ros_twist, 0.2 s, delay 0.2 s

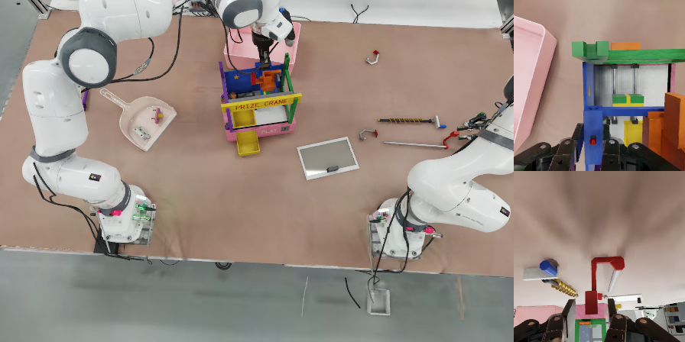R 349 -813 74, 2 86 -50, -100 4 2, 36. L 496 19 259, 2 -2 -100, -98 -22 -1, 20. Camera -207 10 1090, 32 1 -95, 5 -100 1

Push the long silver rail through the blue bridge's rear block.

right_twist: {linear: {x: -0.001, y: 0.021, z: -0.010}, angular: {x: 0.01, y: 0.01, z: 0.00}}
right_gripper: {position: 0.035}
left_twist: {linear: {x: 0.000, y: 0.000, z: 0.000}, angular: {x: 0.00, y: 0.00, z: 0.00}}
left_gripper: {position: 0.000}
